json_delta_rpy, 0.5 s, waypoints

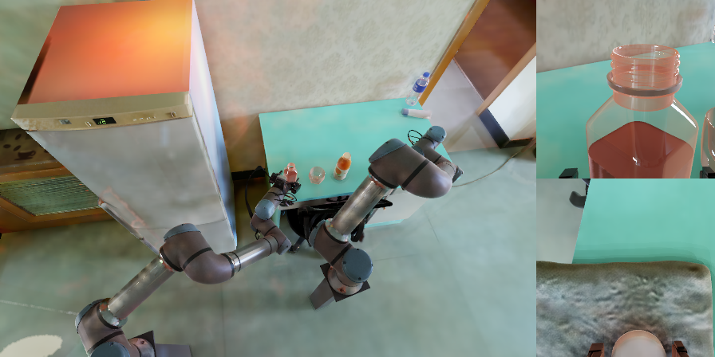R 368 -1006 25, 0 1 -100, 100 1 0, 52. L 528 -405 68, 62 -67 -41, -74 -68 0, 87. Camera -138 -43 1331, 47 -17 -86, -35 -94 0

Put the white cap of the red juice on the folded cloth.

{"right": {"position": {"x": -0.2, "y": -0.1, "z": 103.2}, "rotation": {"roll": -0.3, "pitch": 0.0, "yaw": 0.0}, "grip": 0.71}, "left": {"position": {"x": -57.1, "y": 61.7, "z": 72.1}, "rotation": {"roll": -0.2, "pitch": -0.1, "yaw": 0.0}}}
